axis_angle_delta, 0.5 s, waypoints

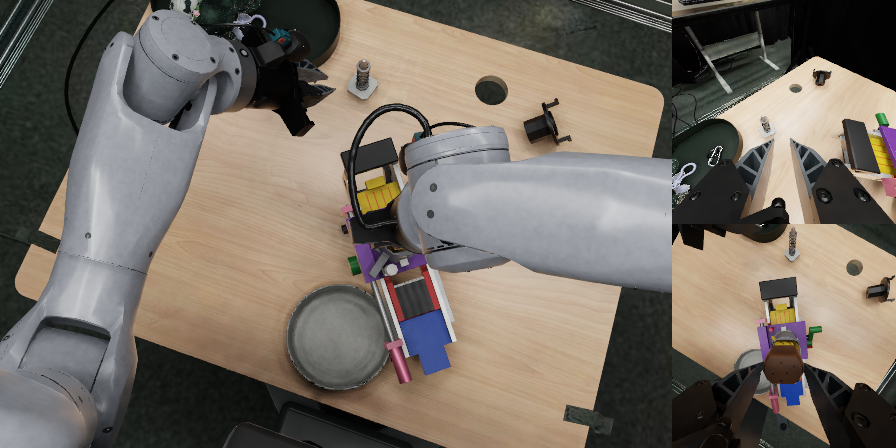R 321 19 207, 17 11 -98, 49 -87 -2, 45. L 481 176 150, 52 -48 -71, -69 -73 -1, 18. Camera 93 23 937, 27 9 -96, 33 -95 0

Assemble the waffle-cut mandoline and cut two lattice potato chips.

right position: 0.1 -0.1 -0.2; rotation: -0.58 0.28 -0.77 0.1; gripper: 0.0
left position: 4.9 0.3 -2.6; rotation: -0.58 0.42 0.70 0.4
